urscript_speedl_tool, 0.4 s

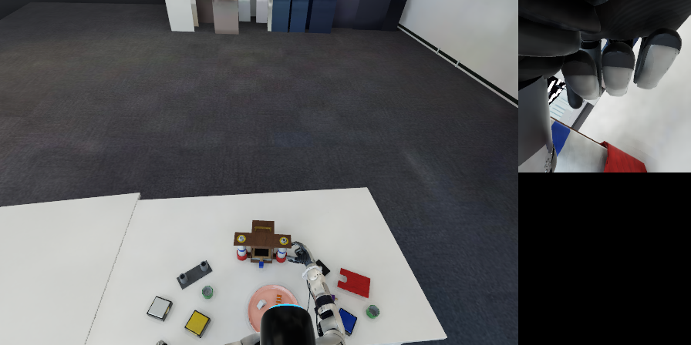R 154 1049 538, -87 42 27, -28 2 -96, 43, tips -15 -69 127, -15 -126 125, -1 -82 78, 13 -84 73, 29 -89 66. L -279 1116 196, 43 74 51, -76 0 64, 35, tips 19 66 134, 18 114 133, 20 80 82, 32 83 74, 44 86 63. Camera 1125, 2 73 68, 100 -3 0

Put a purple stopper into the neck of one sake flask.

speedl(in_tool([0.000, 0.000, 0.000, 0.00, 0.00, 0.00]), a=5) # right
rq_move(116) # right
set_thumb([0.000, 0.000, 0.000]) # right
set_index([0.000, 0.000, 0.000]) # right
set_middle([0.000, 0.000, 0.000]) # right
set_ring([0.000, 0.000, 0.000]) # right
set_little([0.000, 0.000, 0.000]) # right
speedl(in_tool([0.000, -0.004, -0.007, 0.01, 0.00, 0.00]), a=5) # left
rq_move(255) # left
set_thumb([0.004, 0.017, -0.005]) # left
set_index([0.003, -0.015, -0.005]) # left
set_middle([0.000, 0.000, 0.000]) # left
set_ring([0.000, 0.000, 0.000]) # left
set_little([0.000, 0.000, 0.000]) # left
